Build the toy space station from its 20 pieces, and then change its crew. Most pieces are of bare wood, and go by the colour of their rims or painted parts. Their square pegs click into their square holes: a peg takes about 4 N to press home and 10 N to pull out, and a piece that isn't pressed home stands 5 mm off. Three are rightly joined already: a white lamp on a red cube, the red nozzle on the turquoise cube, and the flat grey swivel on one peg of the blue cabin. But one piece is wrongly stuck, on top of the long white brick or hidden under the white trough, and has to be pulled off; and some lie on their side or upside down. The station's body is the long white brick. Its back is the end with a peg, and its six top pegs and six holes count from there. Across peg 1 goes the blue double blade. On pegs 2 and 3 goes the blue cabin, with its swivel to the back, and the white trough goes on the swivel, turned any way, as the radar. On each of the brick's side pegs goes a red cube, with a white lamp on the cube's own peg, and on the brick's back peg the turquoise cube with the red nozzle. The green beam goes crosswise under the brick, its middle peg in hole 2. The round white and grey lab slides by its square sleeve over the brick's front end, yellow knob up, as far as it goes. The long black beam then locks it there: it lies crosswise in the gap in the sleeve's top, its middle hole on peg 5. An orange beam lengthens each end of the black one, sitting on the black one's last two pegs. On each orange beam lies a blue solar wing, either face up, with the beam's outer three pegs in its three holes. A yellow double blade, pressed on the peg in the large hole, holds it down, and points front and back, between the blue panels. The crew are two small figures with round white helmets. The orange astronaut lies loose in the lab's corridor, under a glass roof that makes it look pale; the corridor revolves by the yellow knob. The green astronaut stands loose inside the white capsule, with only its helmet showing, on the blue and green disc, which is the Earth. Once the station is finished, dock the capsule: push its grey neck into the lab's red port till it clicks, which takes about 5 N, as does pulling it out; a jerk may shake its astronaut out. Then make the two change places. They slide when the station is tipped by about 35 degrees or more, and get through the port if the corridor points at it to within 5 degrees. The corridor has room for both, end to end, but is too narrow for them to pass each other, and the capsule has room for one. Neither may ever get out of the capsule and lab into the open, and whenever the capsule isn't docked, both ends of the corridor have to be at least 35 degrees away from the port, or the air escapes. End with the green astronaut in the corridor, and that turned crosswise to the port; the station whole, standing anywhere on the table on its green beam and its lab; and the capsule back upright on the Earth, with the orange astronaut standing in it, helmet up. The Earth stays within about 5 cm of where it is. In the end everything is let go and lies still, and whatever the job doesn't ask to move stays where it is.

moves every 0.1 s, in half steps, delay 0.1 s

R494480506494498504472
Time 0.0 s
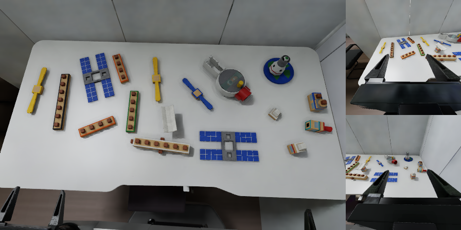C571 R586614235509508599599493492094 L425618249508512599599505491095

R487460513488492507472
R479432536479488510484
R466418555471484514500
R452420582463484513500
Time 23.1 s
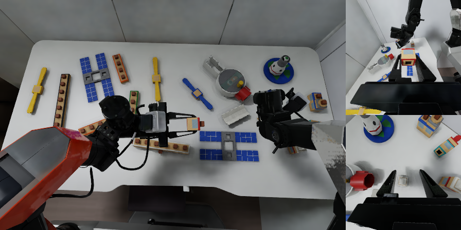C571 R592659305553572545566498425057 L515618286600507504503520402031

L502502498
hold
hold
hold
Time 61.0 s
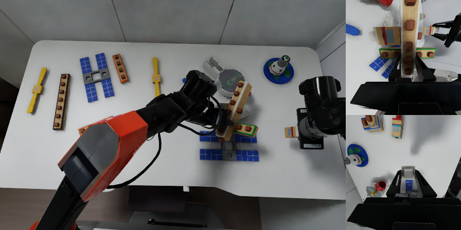C571 R591637288524596514488517402030 L544643293580559495554424464031

R381422541511530543490
R382434533507530542490
R393462522503524536490
R405484517500520530490
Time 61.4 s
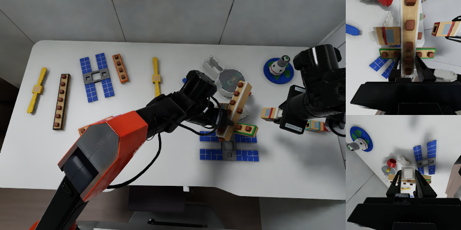C571 R568625294497598517461515409030 L544643293580559495554424464031

R439508512499510516490
R465522515
R487518509
R496510502
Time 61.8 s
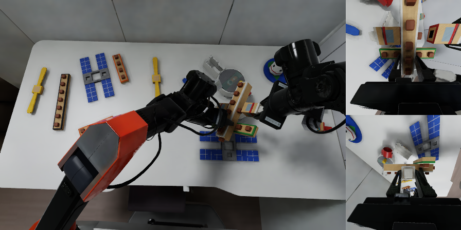C571 R559627297490598517456511411030 L544643293580559495554424464031

hold
hold
hold
R500506500500502500490
R502512498498502502490
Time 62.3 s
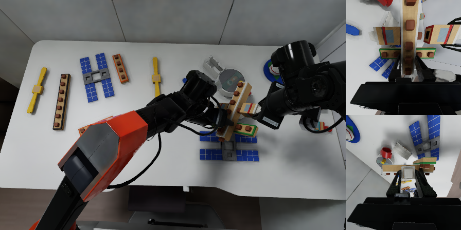C571 R559628297490598517455511411030 L544643293580559495554424464031

R504514496
R502508498
hold
hold
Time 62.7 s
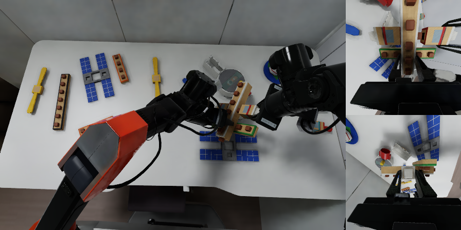C571 R559630296490598516455510411030 L544643293580559495554424464031

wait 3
R500502502
R498504504500500502490
R496504504
R496506502
R494506500
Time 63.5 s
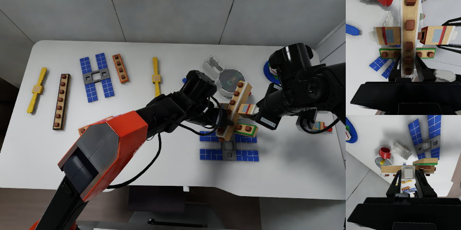C571 R558630297489598516455510411030 L544643293580559495554424464031

R494506500
R500508502
R502508504
R498508502
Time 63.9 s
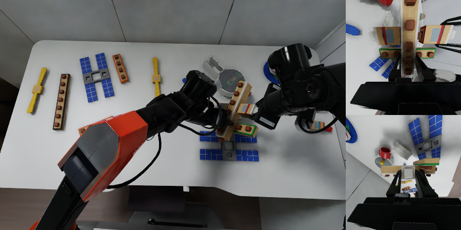C571 R558631297489598516455510411030 L543643293580559495554424464031

R492508503
R492506503
R494506502
R496506502
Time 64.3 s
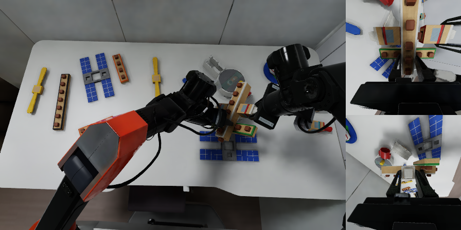C571 R558631297489598516454510412030 L543643293580560495555424465031

R496506502
R496504502
R496504502 L502496500
R496504500 L502496500
L502494500
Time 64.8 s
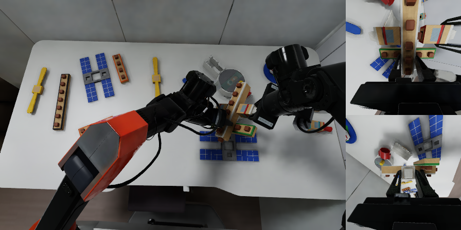C571 R558631298490598516455510411030 L543644293580560495555424465031

L504494500
L504494498
L504494498
L504494498
L504496498
R502500498 L502496500
R506500498498500504490 L502496500
R502500496 L502496500
R500500494498500502490 L502496498
R498502494 L502496498
R498502496 L502496500
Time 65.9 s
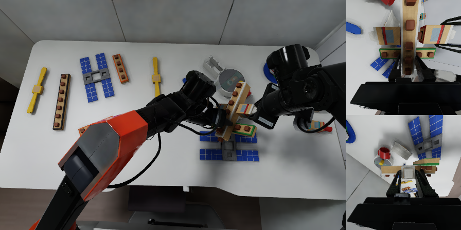C571 R558632297488598516454509411030 L543644293580560495555424465031

R498504498 L502496500
R500504500 L496504502
R498504502 L496504502
R498504500 L496504500
